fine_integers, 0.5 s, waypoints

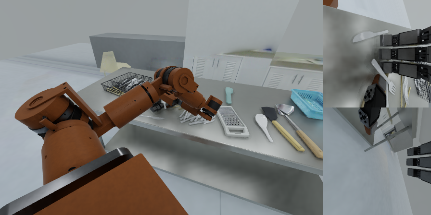R 501 -437 -225, 58 13 -80, -15 99 5, 114, tips -129 -30 147, -227 -162 111, -203 -195 109, -176 -221 96. L 508 622 11, -5 6 -100, -86 50 8, 15, tips -133 69 119, -113 85 116, -88 109 116, -64 133 105. Base. Head 53 35. Camera 57 44 513, 50 65 -57, 80 -60 0
50147,-43704,-22517,-1624,25001,1268,11400,-12907,-2978,14733,-22667,-16250,11113,-20320,-19456,10856,-17595,-22089,9555,50766,62178,1074,15520,-27101,-1294,1467,-13331,6939,11911,-11303,8525,11568,-8783,10939,11570,-6450,13327,10479,0,0,0,9232,6052

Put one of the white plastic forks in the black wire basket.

50137,-43722,-22499,-1638,25009,1268,11400,-12899,-2985,14731,-22661,-16246,11119,-20297,-19442,10877,-17529,-22044,9613,50900,62197,5855,15530,-27104,-1272,1456,-13331,6938,11912,-11277,8499,11560,-8783,10938,11570,-6499,13383,10499,0,0,0,9217,6055
